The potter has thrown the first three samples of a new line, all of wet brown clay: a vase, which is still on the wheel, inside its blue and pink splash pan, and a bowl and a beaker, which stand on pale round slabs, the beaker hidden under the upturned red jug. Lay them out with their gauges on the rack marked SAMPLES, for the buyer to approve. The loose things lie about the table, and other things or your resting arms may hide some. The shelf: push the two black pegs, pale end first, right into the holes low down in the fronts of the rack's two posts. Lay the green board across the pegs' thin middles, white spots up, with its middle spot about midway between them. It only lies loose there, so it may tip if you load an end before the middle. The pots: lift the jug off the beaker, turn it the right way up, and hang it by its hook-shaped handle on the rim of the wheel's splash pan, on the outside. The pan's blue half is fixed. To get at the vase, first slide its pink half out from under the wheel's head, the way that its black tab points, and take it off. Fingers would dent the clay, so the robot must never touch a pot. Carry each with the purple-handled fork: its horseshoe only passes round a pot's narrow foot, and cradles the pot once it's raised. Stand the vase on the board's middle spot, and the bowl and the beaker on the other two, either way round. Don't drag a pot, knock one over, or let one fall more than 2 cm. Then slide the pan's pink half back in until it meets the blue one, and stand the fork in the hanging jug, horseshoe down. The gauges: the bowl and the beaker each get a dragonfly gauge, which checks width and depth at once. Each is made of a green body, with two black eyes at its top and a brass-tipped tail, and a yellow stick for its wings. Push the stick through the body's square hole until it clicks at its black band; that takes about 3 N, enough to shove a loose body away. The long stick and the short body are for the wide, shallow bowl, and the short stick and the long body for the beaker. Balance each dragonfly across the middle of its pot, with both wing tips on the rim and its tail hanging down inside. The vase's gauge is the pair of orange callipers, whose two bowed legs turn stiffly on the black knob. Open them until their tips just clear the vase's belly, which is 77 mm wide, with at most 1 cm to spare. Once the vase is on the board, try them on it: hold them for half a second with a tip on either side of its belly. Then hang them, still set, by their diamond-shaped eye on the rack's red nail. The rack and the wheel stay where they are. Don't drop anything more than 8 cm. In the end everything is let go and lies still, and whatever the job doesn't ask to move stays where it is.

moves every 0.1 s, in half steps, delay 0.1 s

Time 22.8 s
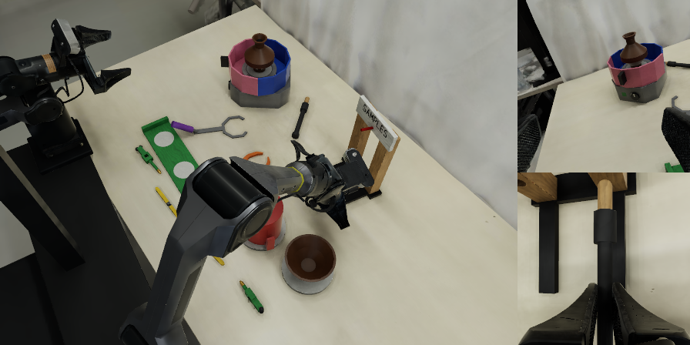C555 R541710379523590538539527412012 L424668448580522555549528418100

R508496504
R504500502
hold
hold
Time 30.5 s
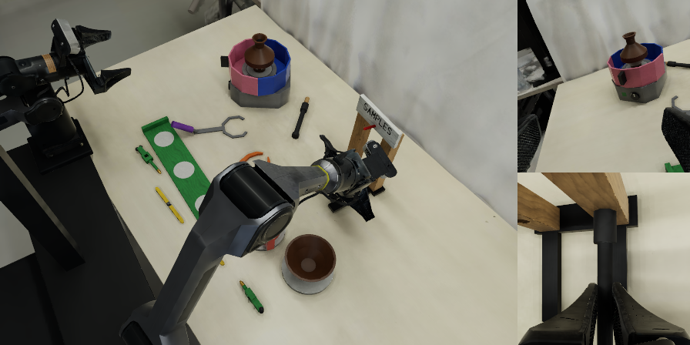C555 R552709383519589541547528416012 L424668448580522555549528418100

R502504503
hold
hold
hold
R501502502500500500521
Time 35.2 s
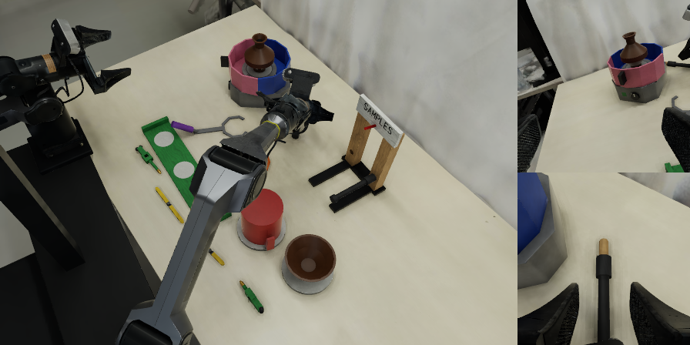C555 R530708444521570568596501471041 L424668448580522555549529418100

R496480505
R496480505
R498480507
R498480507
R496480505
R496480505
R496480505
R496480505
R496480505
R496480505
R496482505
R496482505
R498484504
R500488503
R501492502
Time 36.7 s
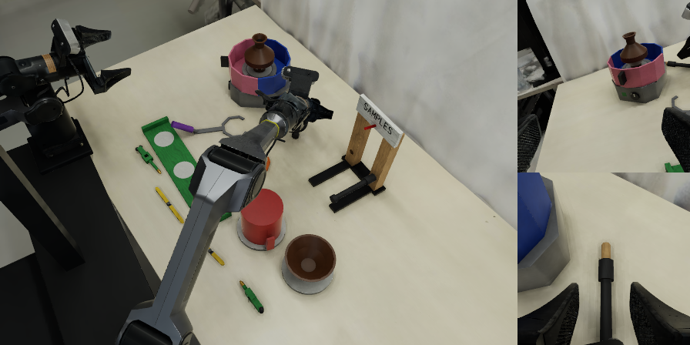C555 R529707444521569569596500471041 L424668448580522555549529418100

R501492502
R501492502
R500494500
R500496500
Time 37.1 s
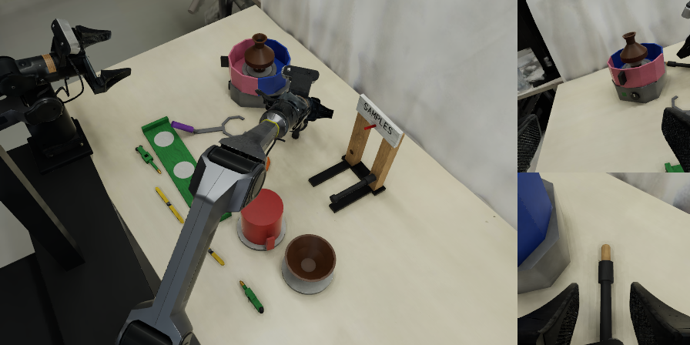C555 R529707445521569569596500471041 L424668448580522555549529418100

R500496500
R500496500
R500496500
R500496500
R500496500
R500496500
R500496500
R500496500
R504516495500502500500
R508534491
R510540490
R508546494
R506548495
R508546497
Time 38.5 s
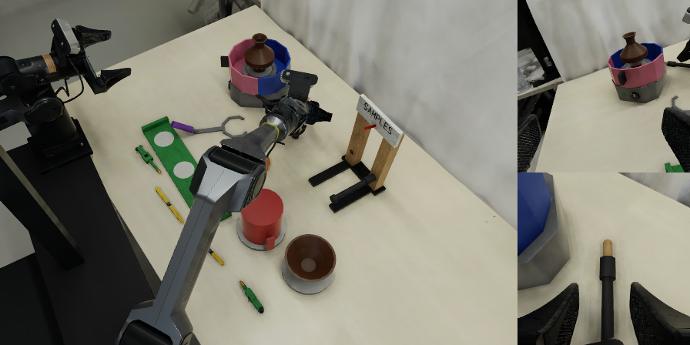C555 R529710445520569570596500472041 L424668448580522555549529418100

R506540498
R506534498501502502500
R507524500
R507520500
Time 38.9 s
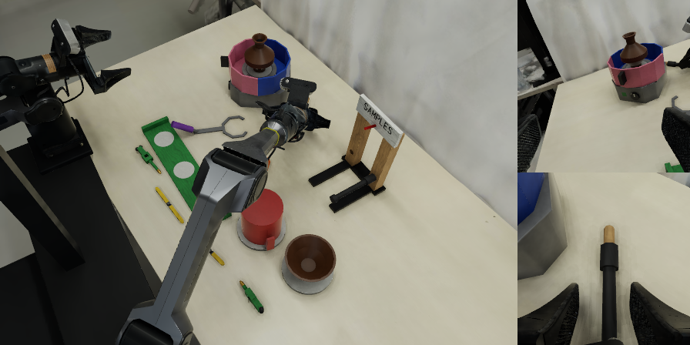C555 R528716444520569569596501472041 L424668448580522555549529418100

R509522498
R510524497
R509522496
R509514496
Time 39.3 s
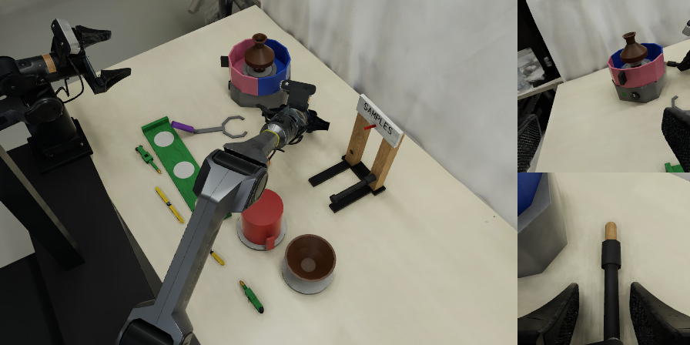C555 R528718445519569570596501472041 L424668448580522555549529418100

R510510497
R509510496
R509510496
R509510496
R509510496499502498460
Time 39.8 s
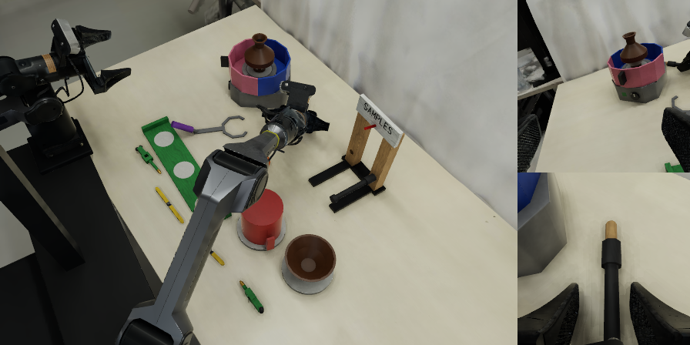C555 R528718445519569570596501472041 L424668448580522555549529418100

R509510496499502498460
R509510496499504498474
R509510496502502499489
R509510496502502499489
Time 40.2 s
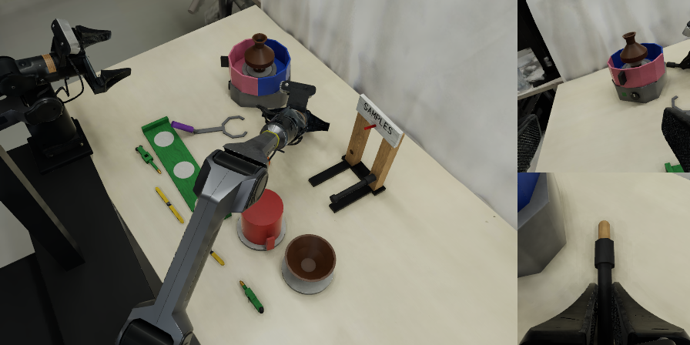C555 R528718445520569570596501472011 L424668448580522555549529418100

R509510496499502498489
R508512494
R508514494
R508512494
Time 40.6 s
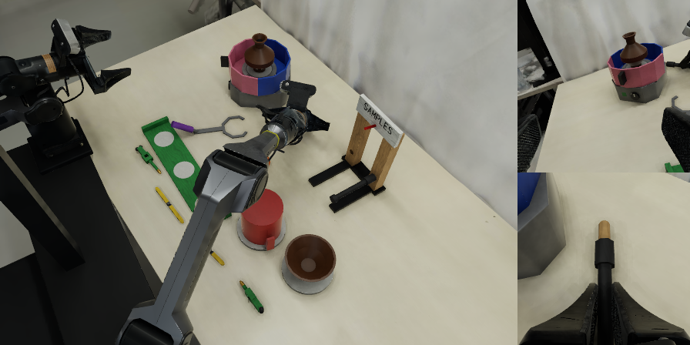C555 R529718445520568570596501472011 L424668448580522555549529418100

R508510494
R506510495
R506510495
R506510495
R508510494
R508510494
R506510495
R506510495
R506510495
R506510495
R505510496
R505508496
R505508496
R505510496
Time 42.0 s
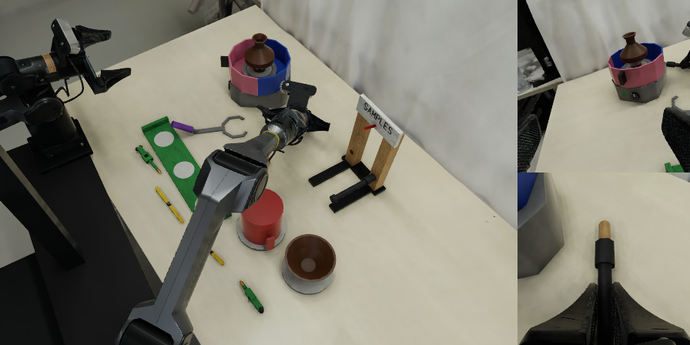C555 R529718445520568570596501471011 L424668448580522555549529418100

R505508496
R505508496
R505508496
R505508496
R496492495498498501490
R488474497497498502490
R487442470493506498490
R485408444492516493490
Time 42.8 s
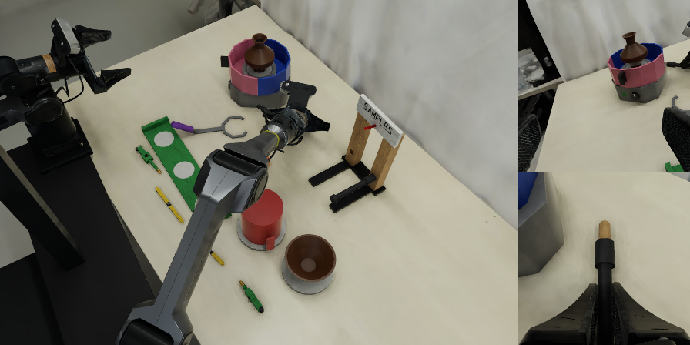C555 R529717444521569569596501471011 L424668448580522555549529418100

R488410428492524486490
R487426427494526482490
R484450422492526483490
R487468442494518489490
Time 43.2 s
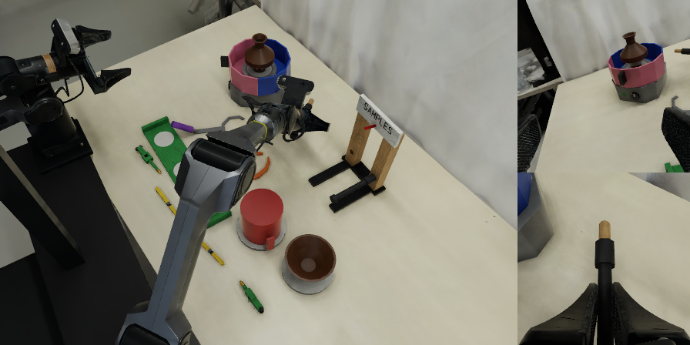C555 R528706432534572561591492459011 L424668448580522555549529418100

R491470439494520489490
R496470428490524487490
R500474420489528486490
R506476415486534481490
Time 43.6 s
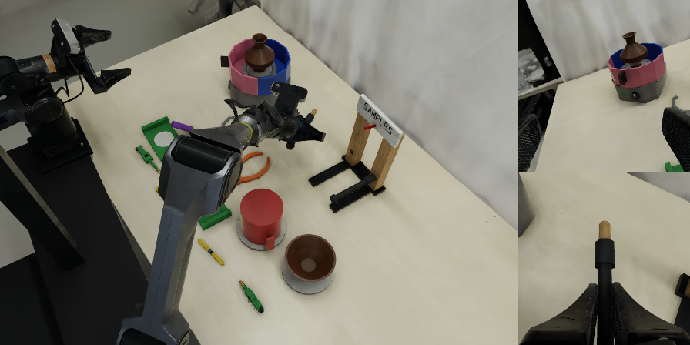C555 R527703421545572553585484450011 L424668448580522555549529418100

R510478410483538478490
R519488416479542476490
R528496424478544474490
R530504434479544473490
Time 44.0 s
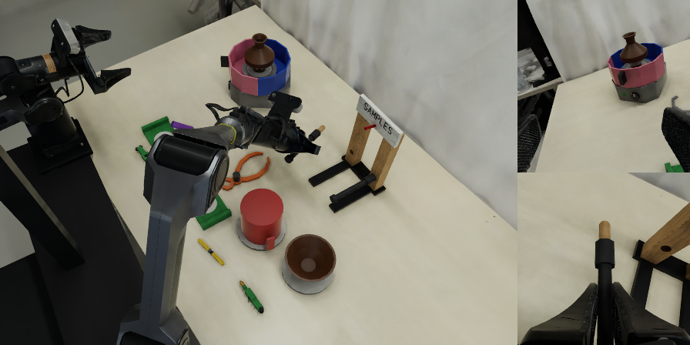C555 R529701409561571536572470437011 L424668448580522555549529418100

R529512443479542476490
R523508457486532481490
R521506469491524484490
R517506477496518488490
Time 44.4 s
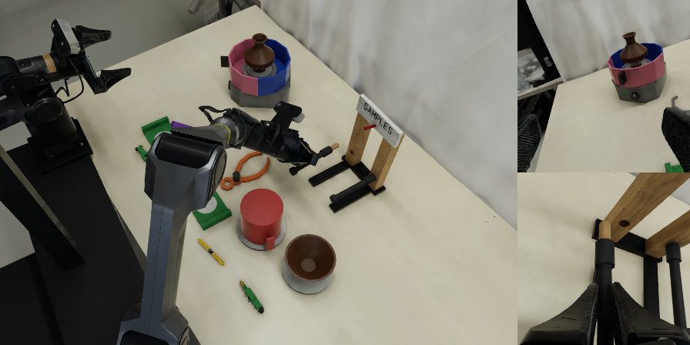C555 R533704400574566516555456429011 L424668448580522555549529418100

R516508481497514490490
R514506485497512490490
R512500489498510491490
R512498493500508493490
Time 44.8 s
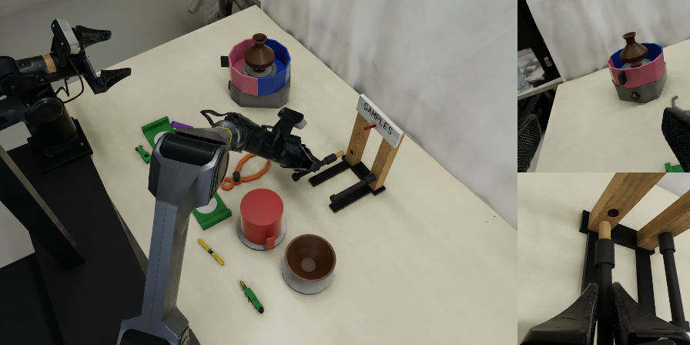C555 R535707398577564510549453426011 L424668448580522555549529418100

R515498496500506493490
R516500498498504494490
R513498498498504494490
R511496494499504496490
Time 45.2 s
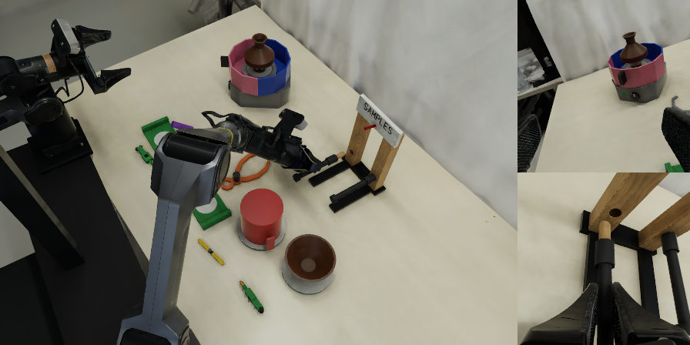C555 R536709399577563510548453426011 L424668448580522555549529418100

R511492492499504496490
R510490493499504496490
R508490491499504496490
R507490492499504496490
R507492492499504496490
R507492492499504496490
R507492492499504496490
R507492492499504496490
R507492492499504496490
R507492492
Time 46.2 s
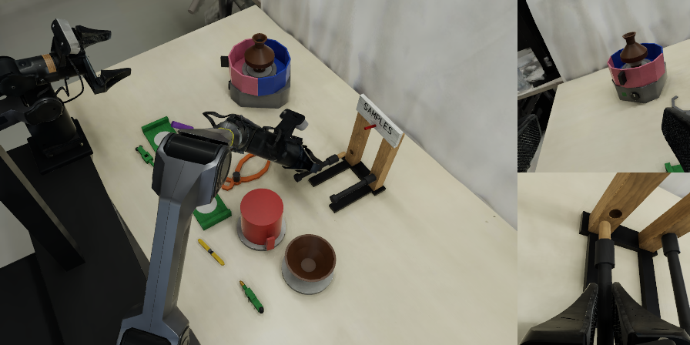C555 R536709399578562510547453426011 L424668448580522555549529418100

R507492492
R507492492
R507492492
R510492493
R512490493
R515490496502502499490
R516492498
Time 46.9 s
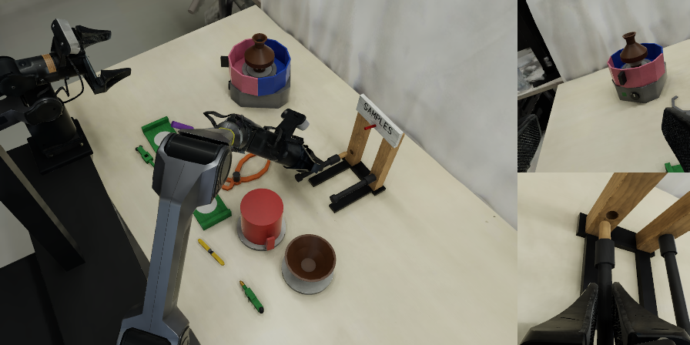C555 R537708399578562509546453425011 L424668448580522555549529418100

R512492499
R506492501
R502494503
R500494503
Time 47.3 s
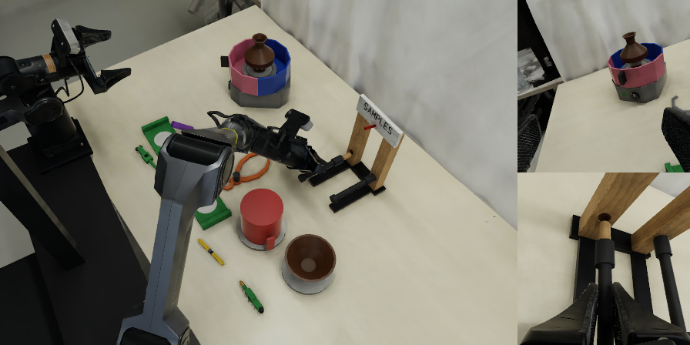C555 R539708398578562508545453424011 L424668448580522555549529418100

R500494503
R501494504
R501494504
R500494503
R500496503
R501496502
R500496503
R500496503
R500496503
R500496503
R501496502
R501496502
R501496502
R501496502
R501496502
R502494503
R504492505
R506492505
R506494505
R505498504
R505500504
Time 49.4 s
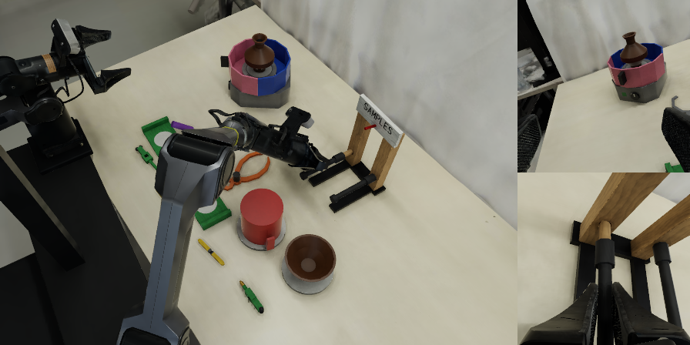C555 R540707399579561509546452425011 L424668448580522555549529418100

R505500504
R504498502
hold
hold
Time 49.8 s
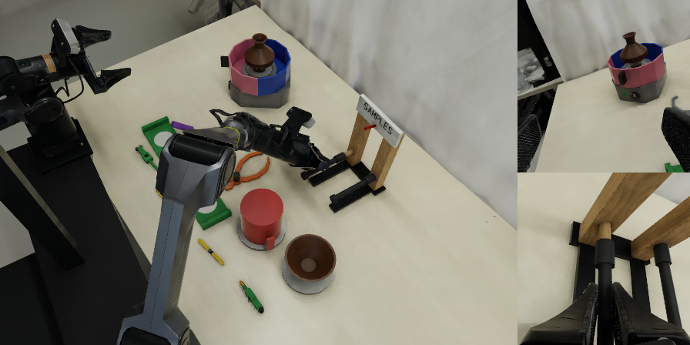C555 R540707399579561509546452425011 L424668448580522555549529418100

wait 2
R505498504
R509500508
R514500509
R514500509499500498490
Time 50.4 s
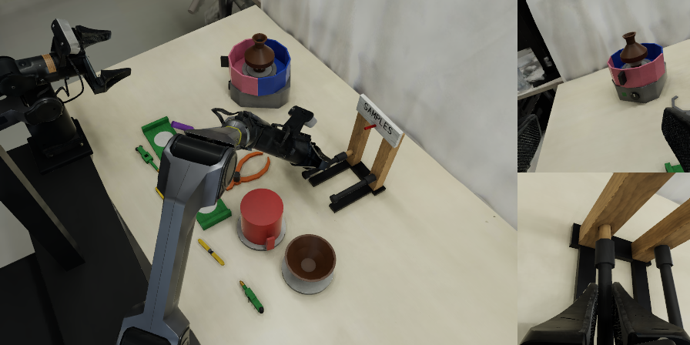C555 R541707400578562509546453424011 L424668448580522555549529418100

R510500507
R509500506
R512500506
R509500506
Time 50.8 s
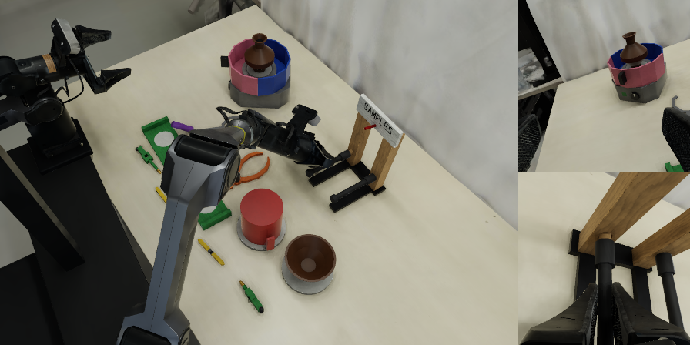C555 R543707401579561509546453425011 L424668448580522555549529418100

R509500506
R509500506
R505500504
hold
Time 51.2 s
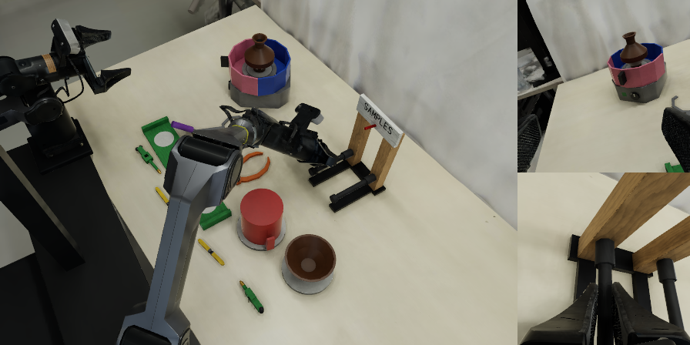C555 R545708402579561509545452425011 L424668448580522555549529418100

hold
hold
R500500500500500500521 L522482489496510501500
R500500500500500500521 L543464477493522500500
R500500500500500500515 L541458479494520499500
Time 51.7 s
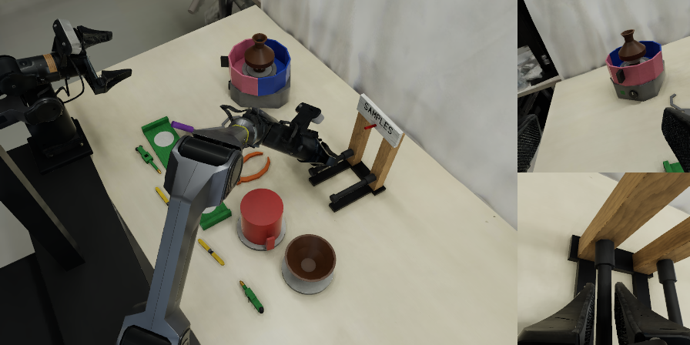C555 R545707403579561509545453425023 L425668448581524553547528416100

R486490495 L553450475495524496500
R471478492 L563454470493526500500
R462470489499502498500 L570454467491528502500
R458456474497504502500 L575458463492528499500
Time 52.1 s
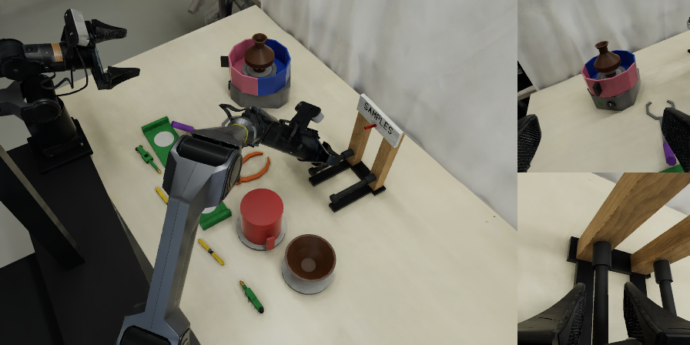C555 R544705402579561509545453424031 L433663443587529540533525409100

R459450459495504506500 L578462461492526499500
R463444445494506509500 L581466458490526500500
R475462457495504506500 L558470471492516499500
R489470448496506508505 L557478467492516499500
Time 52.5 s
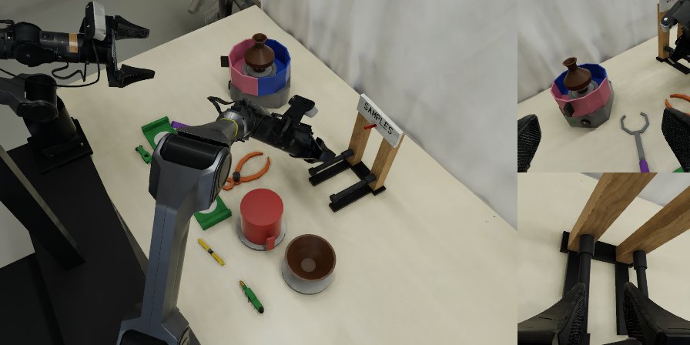C555 R539697397577563507545454424031 L445659437591533525518522404100

R502472436498506511505 L564484459492518499500
R509468423499508516500 L575484450490522500500
R511476444500506513500 L555482466492514496500
R505478444501506512500 L555486463492514496500
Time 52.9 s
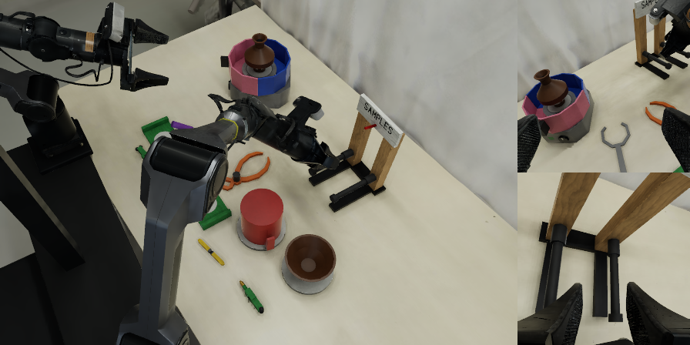C555 R540690388574567504545456422035 L454659431592536514507519402100

R499478436500506513500 L561494454492516499500
R499472423501506514500 L571496444491520502500
R502482443501504512500 L551492459494514499500
R497482442504504512505 L549496455496514498500
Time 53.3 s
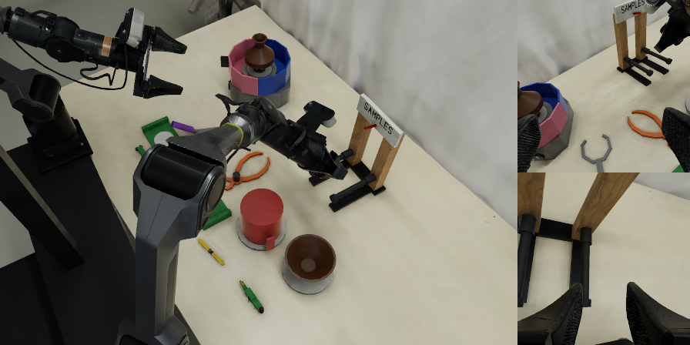C555 R542685378570571502544459420035 L463660424592539505499515401100

R492482436504504512505 L555506446496516501500
R489476423505504514500 L563504437494518499500
R492482446503502510500 L547498457495514496500
R488484444506502511500 L544504452493512498500
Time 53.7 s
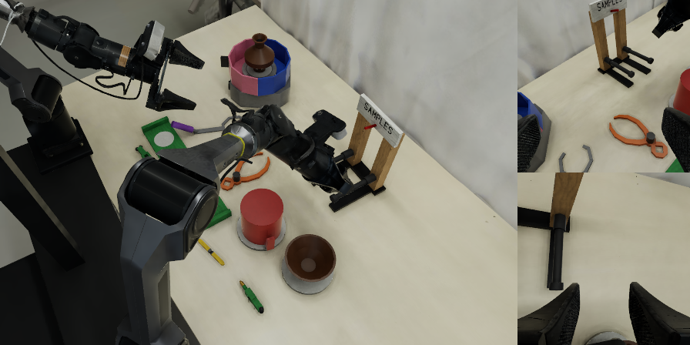C555 R542680367566575501543463418040 L471663416591542496490513401100

R482484436507502512500 L545510441494516499500
R479480423508504514500 L552516430496518501500
R485486446506502511500 L541506451496512498500
R480488447507502510506 L536510448494512499500
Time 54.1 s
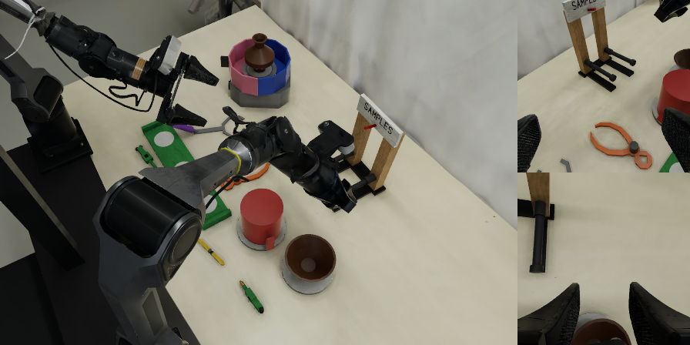C555 R541676357562578502543468416040 L477667408589544488481510402100

R472488441509502508506 L537518439494514499500
R469484426512502509500 L540526427494516502500
R476492448510502507500 L530514447494512499500
R471492452512500506500 L529516445494512499500
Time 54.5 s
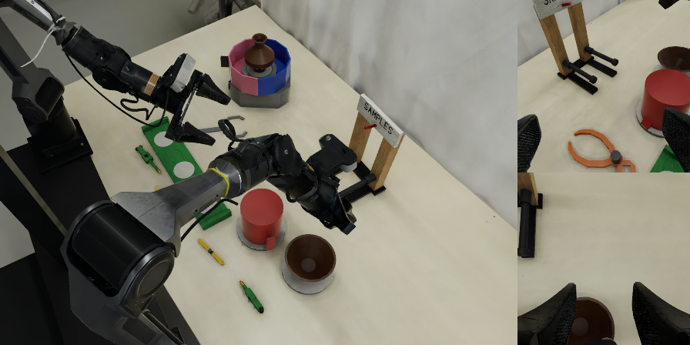C555 R538672346559581504543473414045 L482672399587546481474507404100

R463492445514500505500 L530522437494514499500
R458490431515502506500 L532530423496516501500
R469494453511500504500 L523518445497512500500
R463498455514500502507 L521520444497510500500
